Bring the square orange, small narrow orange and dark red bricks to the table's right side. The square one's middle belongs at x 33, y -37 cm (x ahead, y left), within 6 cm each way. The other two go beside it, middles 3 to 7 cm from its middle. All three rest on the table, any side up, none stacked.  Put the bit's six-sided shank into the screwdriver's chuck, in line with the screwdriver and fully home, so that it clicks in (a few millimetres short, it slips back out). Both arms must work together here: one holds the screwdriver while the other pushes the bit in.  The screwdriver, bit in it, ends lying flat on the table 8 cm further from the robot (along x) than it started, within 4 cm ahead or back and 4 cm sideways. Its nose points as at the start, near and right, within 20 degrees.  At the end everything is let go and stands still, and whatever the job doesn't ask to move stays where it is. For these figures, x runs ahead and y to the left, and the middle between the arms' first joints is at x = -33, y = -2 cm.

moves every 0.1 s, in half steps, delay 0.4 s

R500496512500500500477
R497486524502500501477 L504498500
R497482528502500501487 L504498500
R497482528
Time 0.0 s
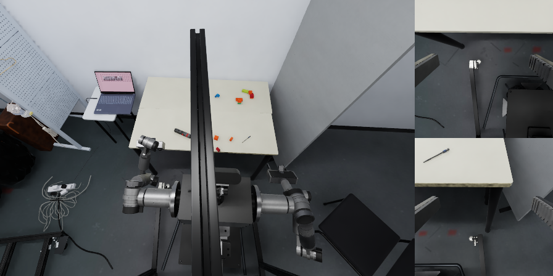C561 R614800365505563577600499494092e621779241 L409798395499596530600503496092e401782338

R495482527
R496486521
R497468531501506503500
R496446545497510505500
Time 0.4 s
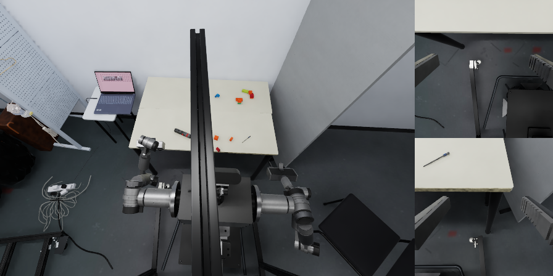C561 R614798369505563577600499494071e621783248 L409798395499596530600503496092e401782338

R494436548491520511500
R495434546486528515500
R496456530495516509500
R497482512
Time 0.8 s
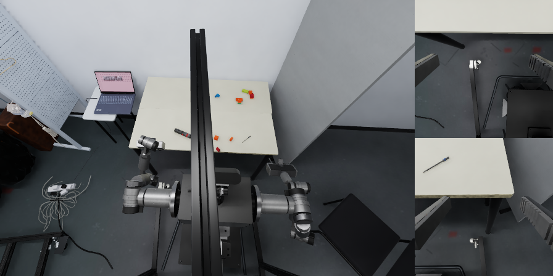C561 R613793376506566575600500491070e620789270 L409798395499596530600503496092e401782338

R498496499
R498496499
R499496502
R499496502
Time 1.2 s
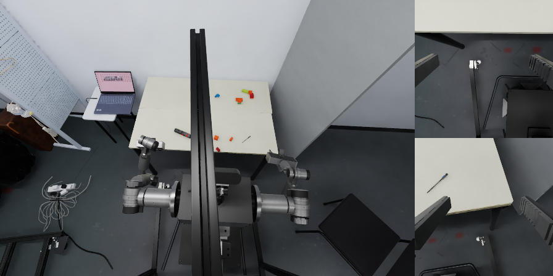C561 R613785382511571570598505480070e616792300 L409798395499596530600503496092e401782338

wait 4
R498502503499500502500e496500502
R493508515499504506500e490500508
R487516529497508512500e483500516
R479522541496510518500e474500524
R470530552494512522500e465498530
R461538560491512523500e461496537
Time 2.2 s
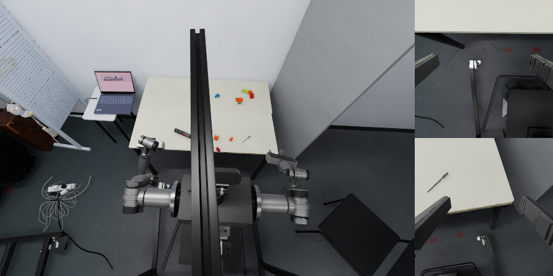C561 R612785383511571570598506479070e615792300 L409798395499596530600503496092e401782338

R447544566489514521500e455492543
R436548569487514520500e448488546
R426550570486514519500e445484548
R416552568486512515500e442480549
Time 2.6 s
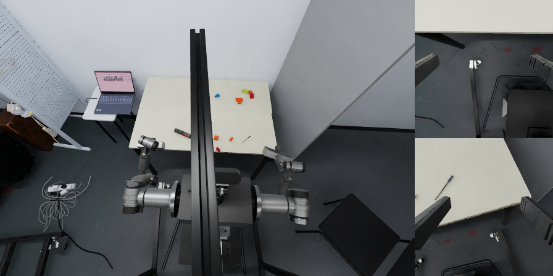C561 R606793394505576565593521468070e607791307 L409798395499596530600503496092e401782338

R409550564487510510500e441476546
R403546558487510506500e441472546
R402540552488508500500e442468544
R404534545491506495500e443466540
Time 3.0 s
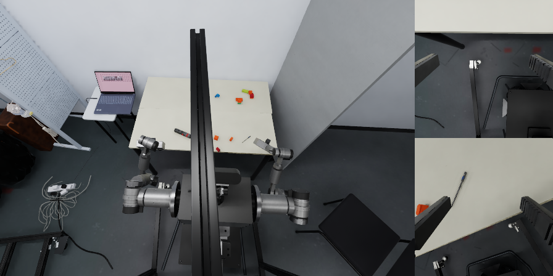C561 R591804409501583556585529456070e596788317 L409798395499596530600503496092e401782338

R410528536494504491500e445466532
R417524531496502491500e449466530
R428518526500502488500e455468524
R438512521501500487500e460470520
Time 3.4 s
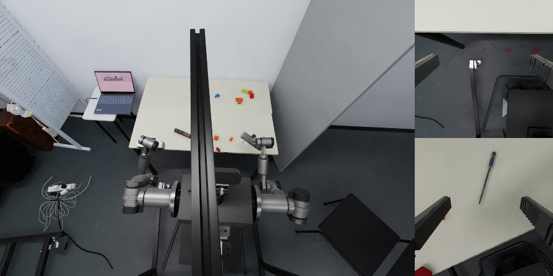C561 R570814420504588548581526447070e584783326 L409798395499596530600503496092e401782338

R450506516501498487500e466472517
R461502514502500489500e473478514
R473502509502500492500e480484509
R485500505e489492503
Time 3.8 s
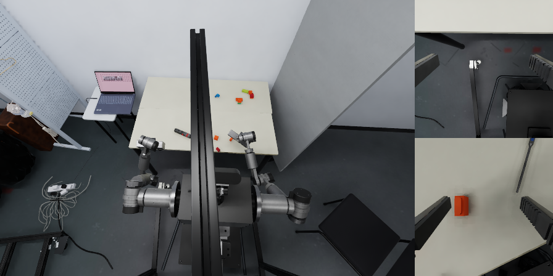C561 R554819426512588546582518445070e574776331 L409798395499596530600503496092e401782338

R494500501e496498500
hold
hold
hold
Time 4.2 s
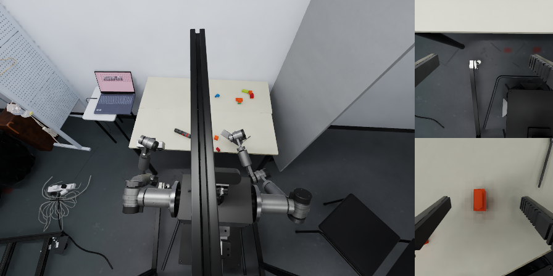C561 R548820428517586547583513445070e570772333 L409798395499596530600503496092e401782338

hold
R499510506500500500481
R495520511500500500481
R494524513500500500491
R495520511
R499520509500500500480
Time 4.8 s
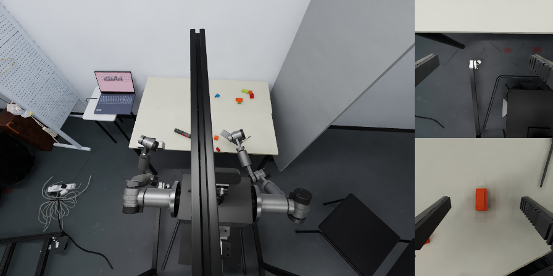C561 R548820428517586548583513445065e569772334 L409798395499596530600503496092e401782338

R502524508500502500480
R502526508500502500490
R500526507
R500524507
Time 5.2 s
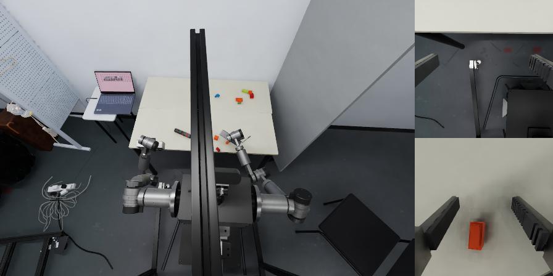C561 R547825430518586548583513445048e569771335 L409798395499596530600503496092e401782338

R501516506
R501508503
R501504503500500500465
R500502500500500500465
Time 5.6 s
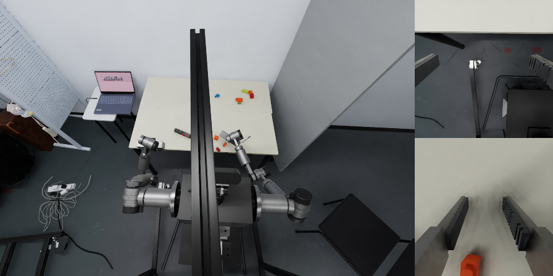C561 R547830432518586547582514445034e569771335 L409798395499596530600503496092e401782338

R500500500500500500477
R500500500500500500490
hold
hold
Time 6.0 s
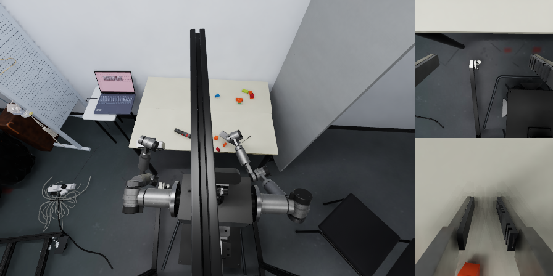C561 R547832433518586548582513445016e569770336 L409798395499596530600503496092e401782338

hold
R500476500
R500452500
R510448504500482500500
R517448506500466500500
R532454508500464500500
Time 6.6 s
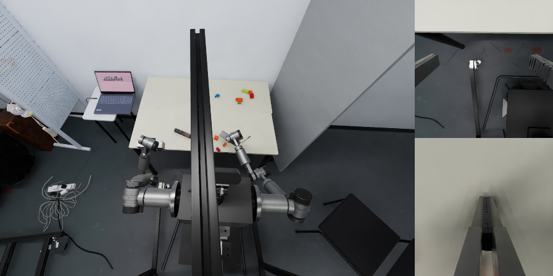C561 R548831433518586548582513445000e570770336 L409798395499596530600503496092e401782338

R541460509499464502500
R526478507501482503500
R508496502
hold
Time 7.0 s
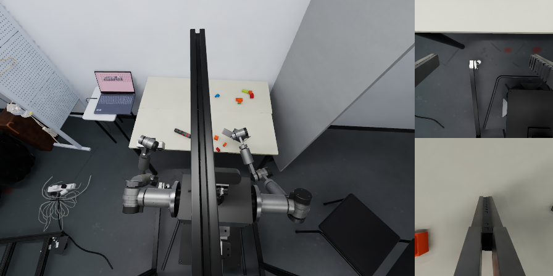C561 R551818435508586551592513463000e574772336 L409798395499596530600503496092e401782338

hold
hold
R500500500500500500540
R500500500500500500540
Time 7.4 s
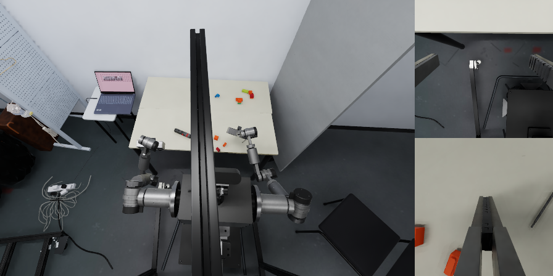C561 R555815436503586552595514471000e579774336 L409798395499596530600503496092e401782338

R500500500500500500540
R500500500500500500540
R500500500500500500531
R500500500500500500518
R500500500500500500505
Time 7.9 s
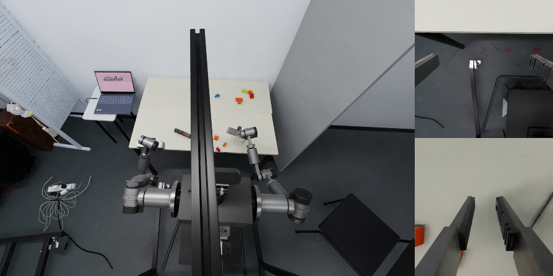C561 R555815436503586552595514471034e579774336 L409798395499596530600503496092e401782338

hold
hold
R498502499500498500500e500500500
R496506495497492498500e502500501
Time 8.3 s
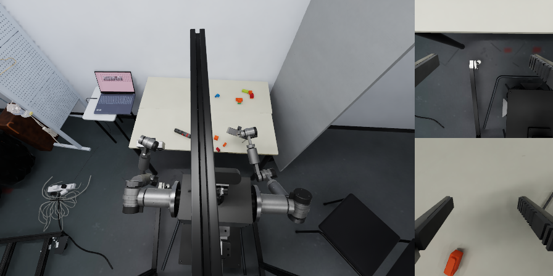C561 R555815436503586552595514471065e579774336 L409798395499596530600503496092e401782338

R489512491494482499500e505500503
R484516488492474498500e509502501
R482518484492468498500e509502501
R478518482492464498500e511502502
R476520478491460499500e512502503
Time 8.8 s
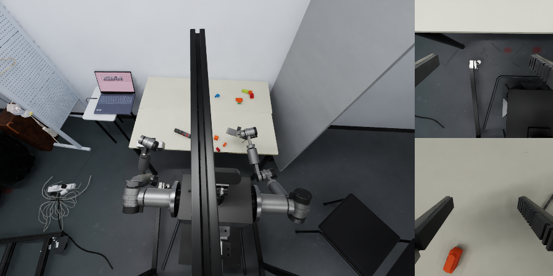C561 R553816435501587550596514475065e580774336 L409798395499596530600503496092e401782338

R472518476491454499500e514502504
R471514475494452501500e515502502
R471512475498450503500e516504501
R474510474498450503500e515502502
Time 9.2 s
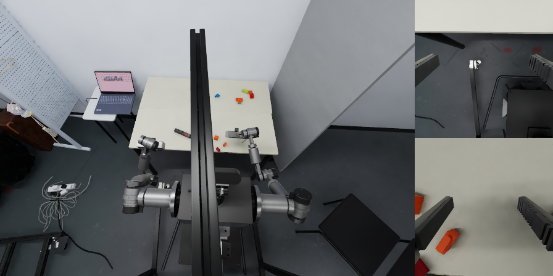C561 R549820431490589544599511500065e582775337 L409798395499596530600503496092e401782338

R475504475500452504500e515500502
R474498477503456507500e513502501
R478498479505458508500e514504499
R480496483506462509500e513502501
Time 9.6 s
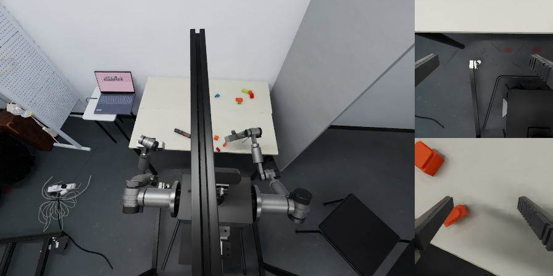C561 R542824425473591532590512541065e585775337 L409798395499596530600503496092e401782338

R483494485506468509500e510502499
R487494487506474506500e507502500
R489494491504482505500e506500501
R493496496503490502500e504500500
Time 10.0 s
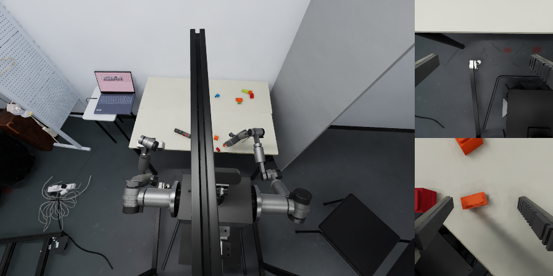C561 R537823421461589525574514566065e588775338 L409798395499596530600503496092e401782338

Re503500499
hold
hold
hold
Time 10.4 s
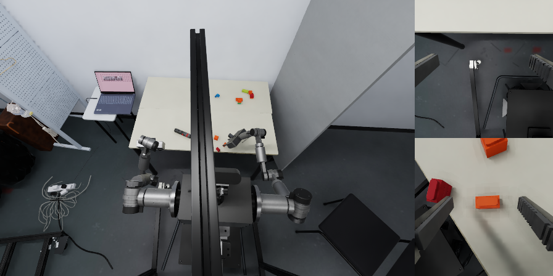C561 R534822418453586520561514578065e589775338 L409798395499596530600503496092e401782338

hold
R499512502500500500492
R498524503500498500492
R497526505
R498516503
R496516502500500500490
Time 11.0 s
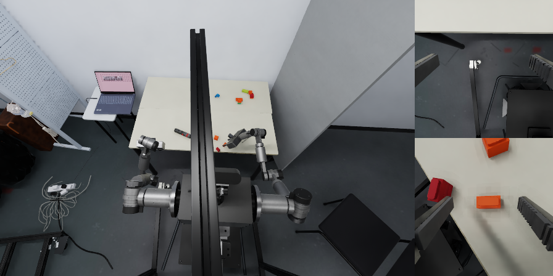C561 R534823418453586520560514579061e590775338 L409798395499596530600503496092e401782338

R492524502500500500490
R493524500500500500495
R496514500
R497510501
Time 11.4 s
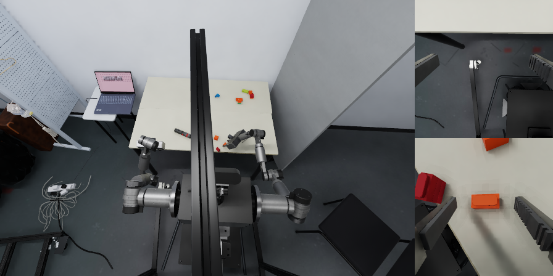C561 R534827419453586520560514579053e589776338 L409798395499596530600503496092e401782338

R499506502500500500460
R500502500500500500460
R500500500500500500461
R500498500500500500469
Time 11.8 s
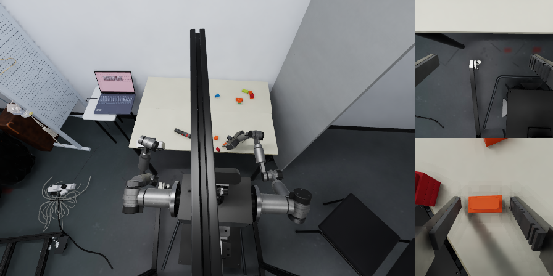C561 R533831419453586520560514579049e589776337 L409798395499596530600503496092e401782338

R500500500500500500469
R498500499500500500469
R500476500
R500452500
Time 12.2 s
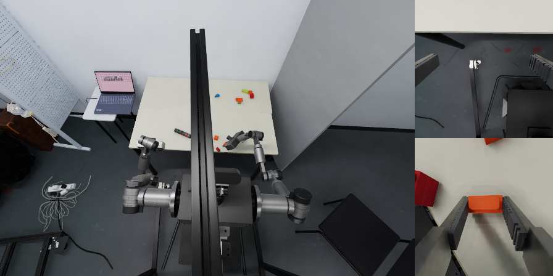C561 R533831419453586520560514579031e589776337 L409798395499596530600503496092e401782338

R510446504500516500490
R521448508500532500490
R533454511500536500490
R540460511500538500490
R525478506500522500490
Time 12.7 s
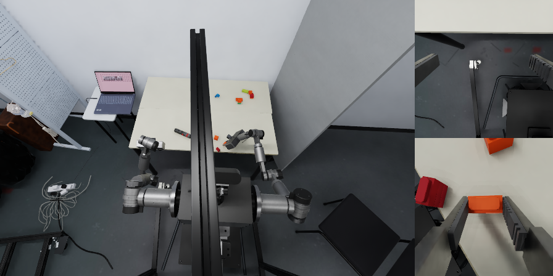C561 R533823420454586523563514576031e589776337 L409798395499596530600503496092e401782338

R506496501
hold
hold
hold
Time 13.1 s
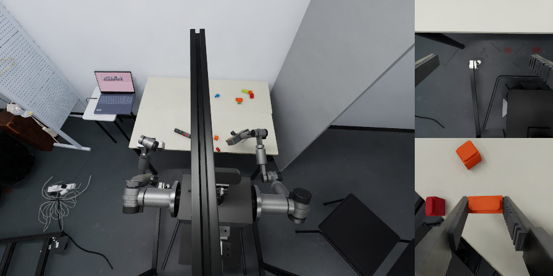C561 R539815422460586533580514559031e588777335 L409798395499596530600503496092e401782338

R538510519500510500490e514502499
R637530561498538499490e552504504
R746548593498568499490e591502504
R806546590500580500490e609498502
R794530561501572498490e600492498
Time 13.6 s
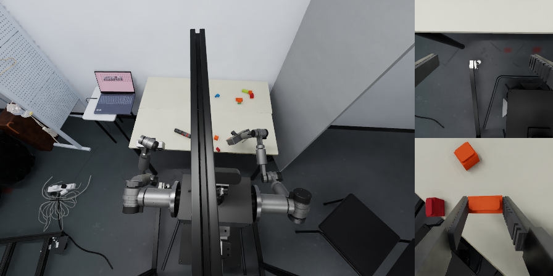C561 R541815422461586533580515558031e591777335 L409798395499596530600503496092e401782338

R702514530502548497490e568492497
R579504509503518499490e527496498
R513500501
hold
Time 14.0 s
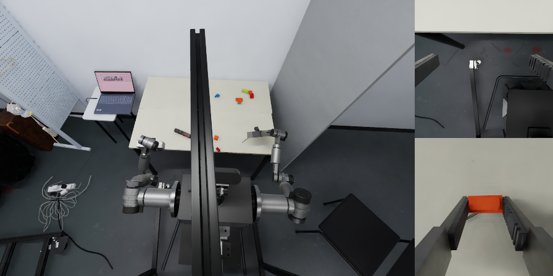C561 R593824439481586547598515513031e606777335 L409798395499596530600503496092e401782338

hold
hold
R500512500
R500524500
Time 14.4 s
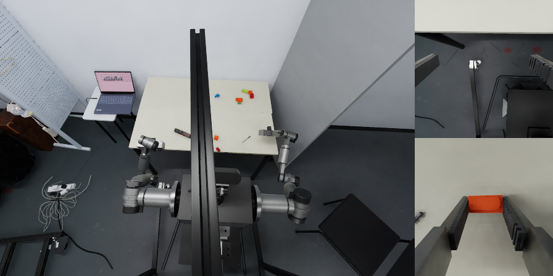C561 R611825441488586550599514498031e614777335 L409798395499596530600503496092e401782338

R500528500
R500520500
R500510500
R500508500
R500506500498500499515
R498502499500500500515
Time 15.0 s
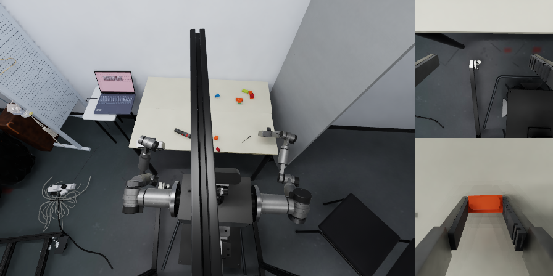C561 R611829442489586550599514498031e614777334 L409798395499596530600503496092e401782338

R500500500500500500512
hold
hold
hold
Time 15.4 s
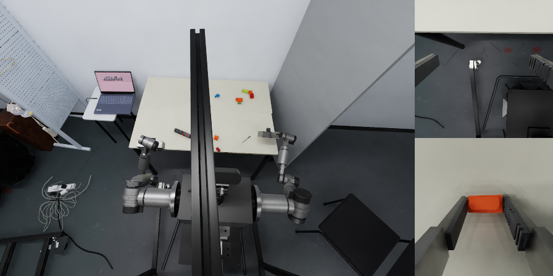C561 R611831441488586550599514498039e614778334 L409798395499596530600503496092e401782338

R504468500
R509438501
R488418500514510504500
R466408498526520507500
R441420492528522508518
R425430492528524508518
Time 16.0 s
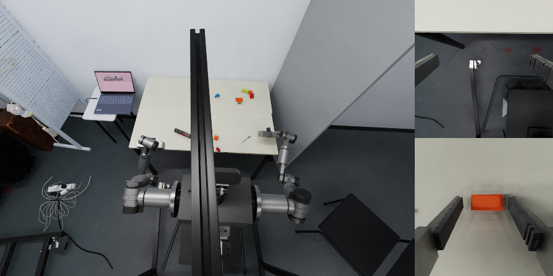C561 R611827441488586549599514499045e613778333 L409798395499596530600503496092e401782338

R454462495514512504508
R489494498
hold
hold
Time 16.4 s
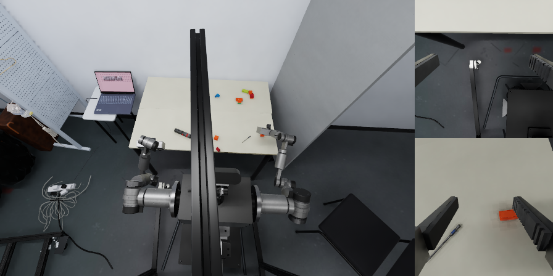C561 R603808441493575566597521487059e608782329 L409798395499596530600503496092e401782338

hold
hold
R488506500e494500499
R458522500496502502500e479502499
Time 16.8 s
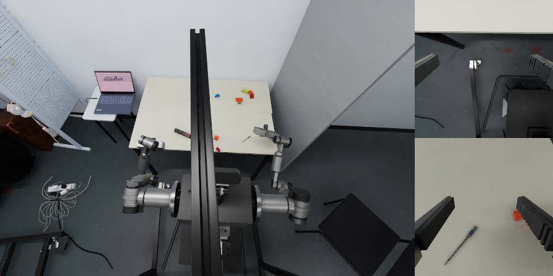C561 R599805441494572569596523485063e603784326 L409798395499596530600503496092e401782338

R417540501492504505500e461500502
R383552499492506502500e445498501
R356556494493506500500e432498500
R339550488e424494498
R330538482500502500500e420490493
R329526477504502498500e420486493
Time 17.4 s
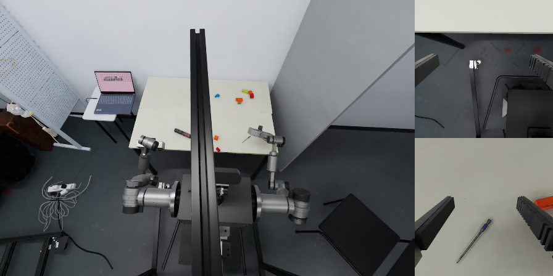C561 R583814440495576565595523480063e596784326 L409798395499596530600503496092e401782338

R337508475509498496500e426484490
R354496474513496498500e435484488
R376492476512496500500e445486487
R408488481510498499500e459486491
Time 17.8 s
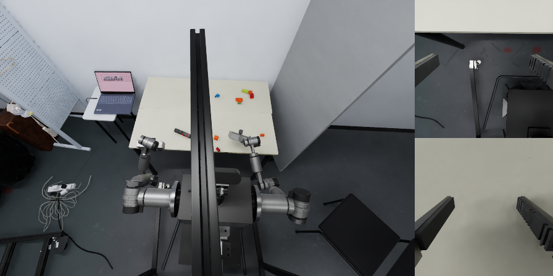C561 R547823436497576565595523477063e580782325 L409798395499596530600503496092e401782338

R445490490507498500500e475492494
R479496496e493498496
R498498499
hold
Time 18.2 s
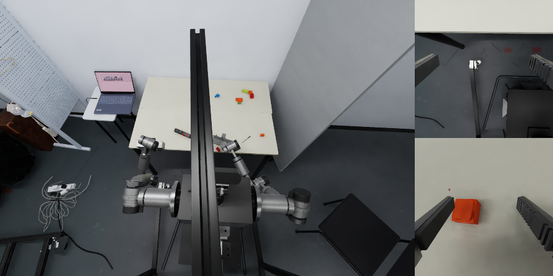C561 R521822431497571571595524481063e569780323 L409798395499596530600503496092e401782338

hold
hold
hold
R499512506500502500493
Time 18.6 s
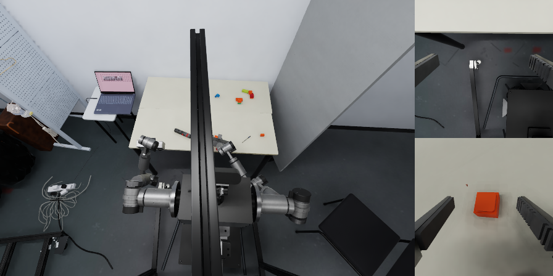C561 R518821431496569572595524482063e566779323 L409798395499596530600503496092e401782338

R498522511500502500493
R500524512
R497524512500502500500
R498518511
R496516510500500500491
R495520511500500500491
R498514508
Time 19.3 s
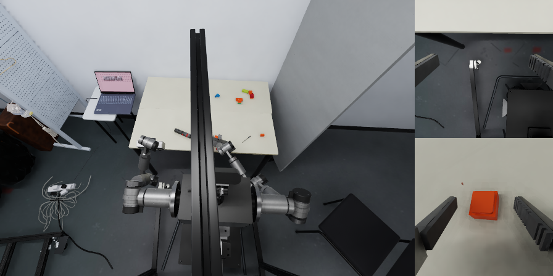C561 R518826433497570572595524481057e566778324 L409798395499596530600503496092e401782338

R500506504
R498508503
R499504502502500501460
R500500500500500500460
